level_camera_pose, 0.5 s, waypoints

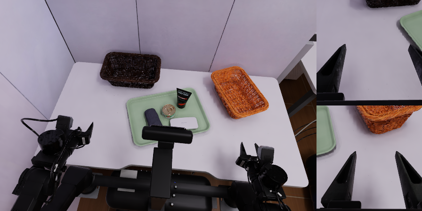R 369 712 264, 10 24 97, 100 0 -10, 51. L -281 668 333, 12 36 93, 99 6 -15, 80. Camera 855, 2 85 53, 100 -2 0
R592678316510524597600500490051 L430667333512536593599506485080

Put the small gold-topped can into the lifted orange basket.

R593676325510540591599503488050 L436660347517552584596510474080
